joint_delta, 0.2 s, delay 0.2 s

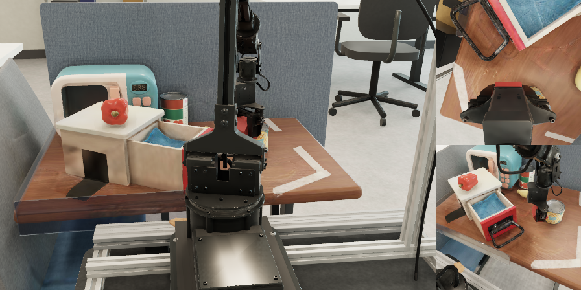R joints -15 11 23 1 59 -134, 291 -77 81, -1 0 -100, 88 47 -1, 40. Camera -523 65 379, 92 -10 -38, -11 -99 0

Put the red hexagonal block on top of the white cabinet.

R501484493498510506486
